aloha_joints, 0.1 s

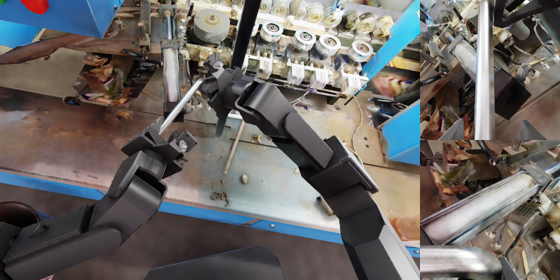R joints -60 18 45 -93 -41 -1 62, 577 0 341, 71 53 -46, 68 -70 24, 14. L joints 73 -44 -80 126 30 28 -57, 470 98 343, 88 -35 -32, -47 -63 -62, 41. Camera 230 88 766, 42 -16 -89, -18 -98 9
[1.272, -0.773, -1.401, 2.191, 0.519, 0.486, -0.999, 0.41, -1.045, 0.317, 0.785, -1.631, -0.714, -0.025, 1.081, 0.14]

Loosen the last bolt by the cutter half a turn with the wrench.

[1.274, -0.776, -1.349, 2.180, 0.656, 0.493, -0.985, 0.42, -1.045, 0.317, 0.784, -1.631, -0.714, -0.025, 1.081, 0.00]
